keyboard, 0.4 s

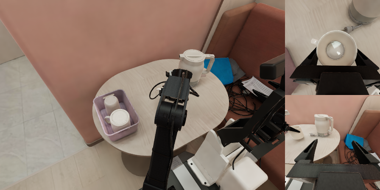R 537 501 465, -48 7 87, 88 -1 48, 101. L 138 593 518, 0 74 67, 100 1 0, 91. Camera 682, -1 76 65, 100 1 0

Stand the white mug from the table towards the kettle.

L> f10 s1 x42
